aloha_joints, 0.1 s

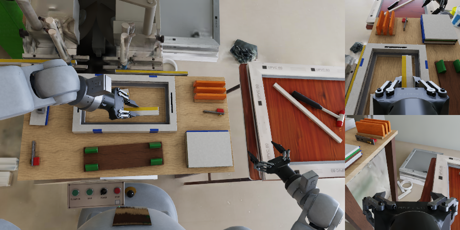R joints -109 64 85 113 14 -27 -65, 298 -466 158, 75 29 -60, 36 -93 0, 102. L joints 125 43 -76 -116 -83 22 25, 382 -8 262, 5 -64 -77, -100 -8 0, 26. Camera 142 9 1068, 27 -15 -95, 0 -99 16
[2.186, 0.752, -1.331, -2.031, -1.441, 0.384, 0.428, 0.25, -1.903, 1.125, 1.484, 1.973, 0.243, -0.472, -1.135, 1.00]

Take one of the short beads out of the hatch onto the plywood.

[2.120, 0.669, -1.288, -2.034, -1.346, 0.368, 0.570, 0.00, -1.903, 1.125, 1.484, 1.973, 0.243, -0.472, -1.135, 1.00]
